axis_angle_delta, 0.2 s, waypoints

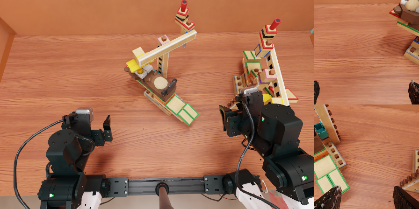R 236 -195 271, 77 16 -62, 21 -98 0, 50. L 225 239 215, 85 -5 -52, -5 -100 1, 96. Camera 60 34 796, 34 -1 -94, -3 -100 0

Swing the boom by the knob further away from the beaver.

right position: -2.7 -1.1 -3.2; rotation: -0.15 0.92 -0.35 3.8; gripper: 5.0
left position: 0.0 0.0 0.0; gripper: 9.6
